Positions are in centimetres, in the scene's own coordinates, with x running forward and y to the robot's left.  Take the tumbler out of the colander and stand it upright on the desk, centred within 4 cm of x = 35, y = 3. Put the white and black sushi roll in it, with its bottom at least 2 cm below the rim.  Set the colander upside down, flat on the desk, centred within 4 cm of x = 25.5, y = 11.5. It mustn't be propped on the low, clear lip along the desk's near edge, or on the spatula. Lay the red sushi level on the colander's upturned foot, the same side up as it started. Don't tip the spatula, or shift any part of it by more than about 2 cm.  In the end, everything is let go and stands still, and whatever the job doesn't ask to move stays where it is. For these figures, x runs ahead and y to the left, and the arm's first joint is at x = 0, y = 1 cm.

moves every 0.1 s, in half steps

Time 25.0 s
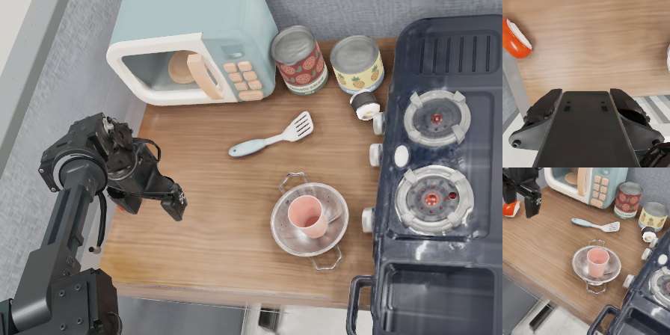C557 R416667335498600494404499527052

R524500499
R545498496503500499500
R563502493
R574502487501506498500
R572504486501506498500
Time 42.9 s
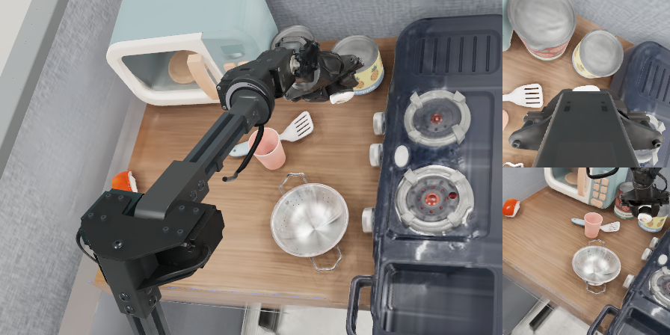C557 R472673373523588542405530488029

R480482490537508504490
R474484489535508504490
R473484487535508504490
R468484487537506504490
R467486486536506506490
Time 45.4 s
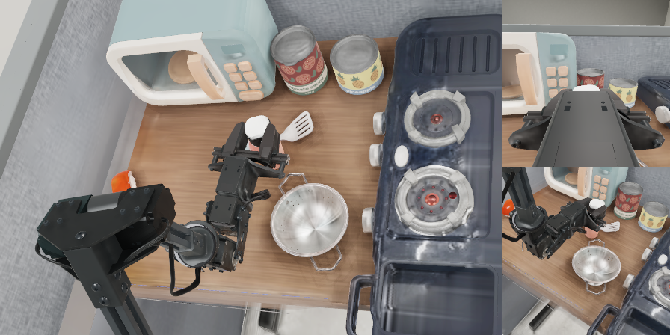C557 R447669360528499596404501528030

R497504503
R497506501
R497504503
R497504503
hold
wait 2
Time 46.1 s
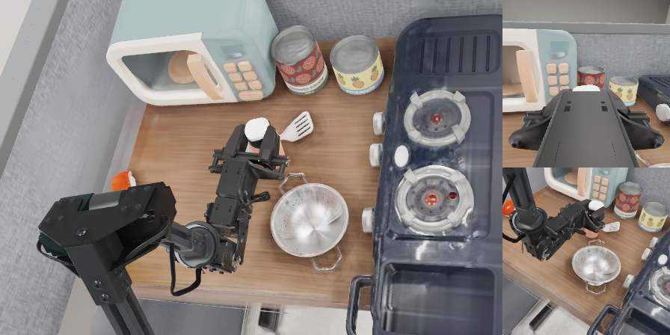C557 R447670360528500596404501528030

hold
R500502506
R497504512
R497504514
R497506512
R499508513
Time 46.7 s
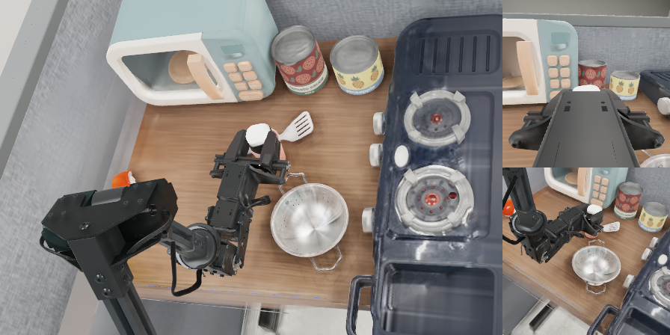C557 R447674360528503596404502528030

R499504513
R499496513
R500490515
R499490513504500500515
R502490512504500500515
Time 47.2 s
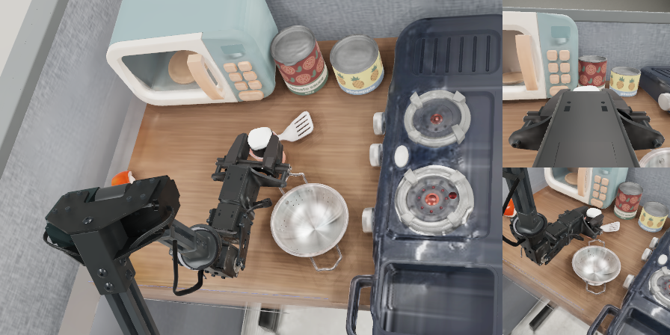C557 R446675360528503596404502528038

R500490511506500500510
R501494509
R500496504
R500496504
R500496504
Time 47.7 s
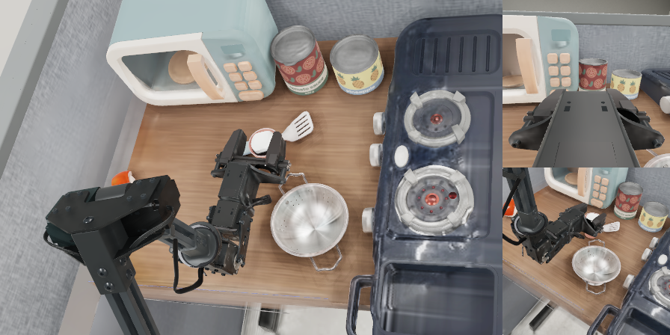C557 R446674361528502596404502528043

R501496503
R499498502
hold
R508482497
R515464491
R511466489487492506500
R500476483477480510500
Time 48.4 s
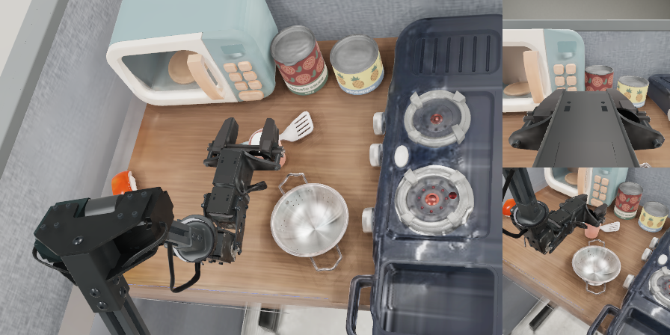C557 R445669363521505598402499521043

R506484470473482508500
R507496455464484505500
R505502446462484502487
R505502439464486498487
R506510433462488493492
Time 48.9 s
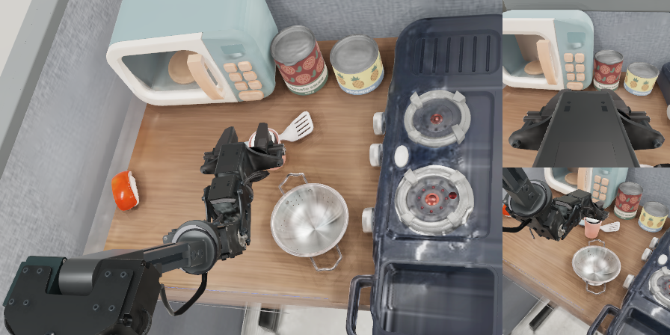C557 R445666357504533594400500505031

R504510432463488489500
R502514432465490486500
R501518429464490483500
R498522430464490481500
R501522434465492479500
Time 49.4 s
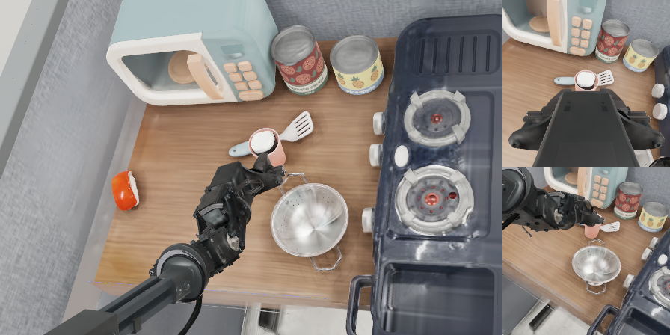C557 R445668345503558581401515493030

R500526435466492478500
R498524436469490476500
R494528439467488476500
R495528442467488474500
R494528446469486475500
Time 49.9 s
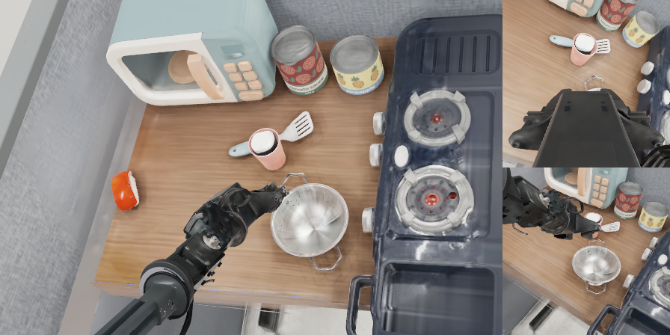C557 R448671335514574566407533483030

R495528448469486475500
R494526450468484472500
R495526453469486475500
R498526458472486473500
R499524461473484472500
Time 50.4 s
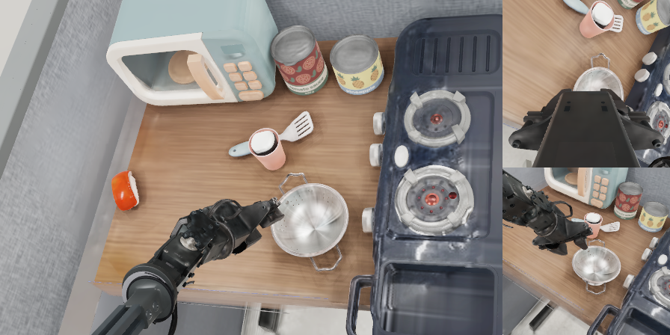C557 R448674329527582551420549465030

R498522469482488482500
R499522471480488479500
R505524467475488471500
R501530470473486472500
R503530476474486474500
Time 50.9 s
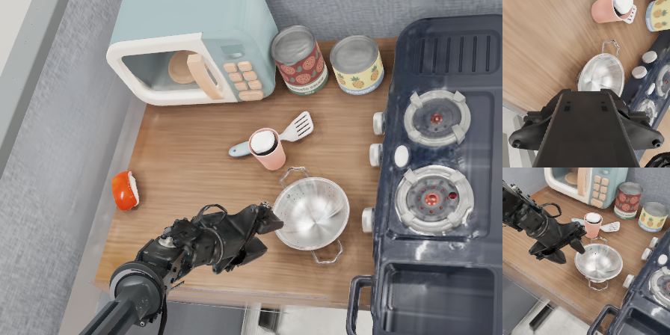C557 R448676326540581543435558451030

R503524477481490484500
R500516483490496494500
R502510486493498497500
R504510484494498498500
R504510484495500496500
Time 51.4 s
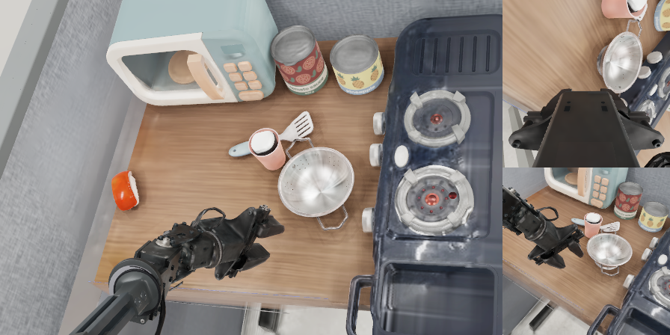C557 R448677325542581540438558447030

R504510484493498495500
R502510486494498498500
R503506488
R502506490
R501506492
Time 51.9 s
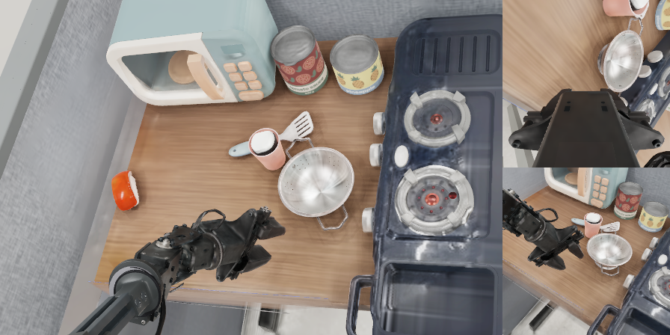C557 R449678325543581540439558447030

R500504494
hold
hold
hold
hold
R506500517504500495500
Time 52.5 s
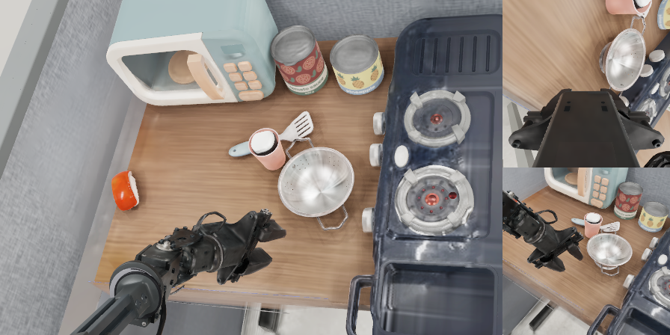C557 R449678325543581540440559446030

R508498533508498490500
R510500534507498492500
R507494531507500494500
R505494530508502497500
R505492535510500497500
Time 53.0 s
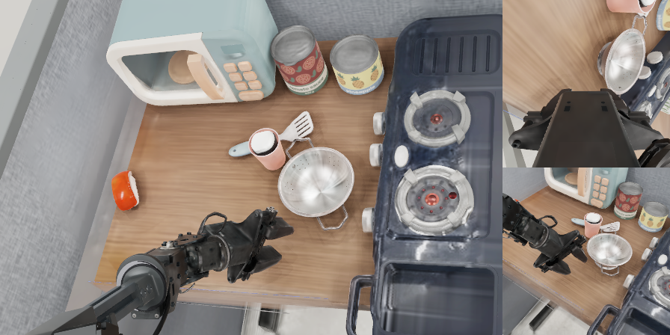C557 R451681326547578540445562445030

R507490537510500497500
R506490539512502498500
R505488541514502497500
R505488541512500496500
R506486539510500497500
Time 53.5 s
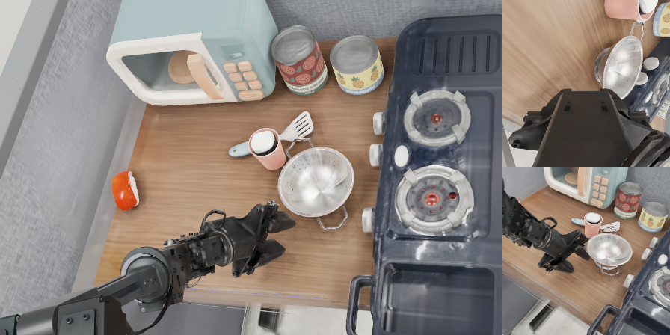C557 R451682329549576543448565445030

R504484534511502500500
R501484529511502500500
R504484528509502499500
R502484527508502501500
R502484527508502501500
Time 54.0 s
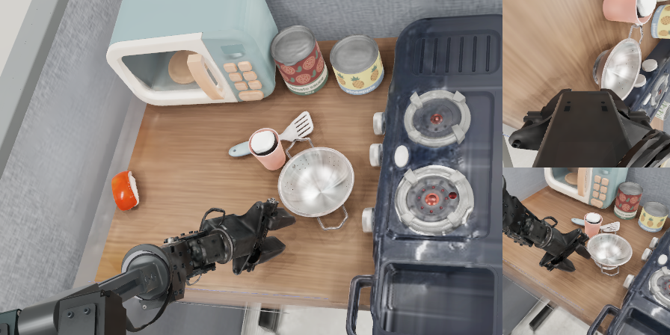C557 R451682330549575544448566446030

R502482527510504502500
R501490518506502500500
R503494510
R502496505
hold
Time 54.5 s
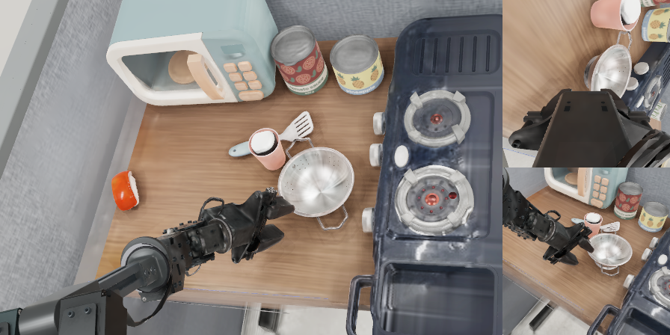C557 R451681333549574546448567448030

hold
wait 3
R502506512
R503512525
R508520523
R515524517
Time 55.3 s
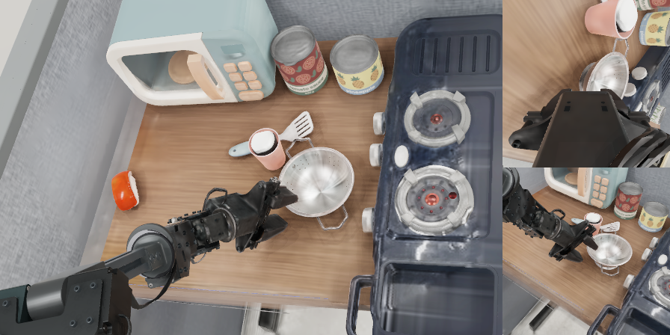C557 R453682337550573546448568449030

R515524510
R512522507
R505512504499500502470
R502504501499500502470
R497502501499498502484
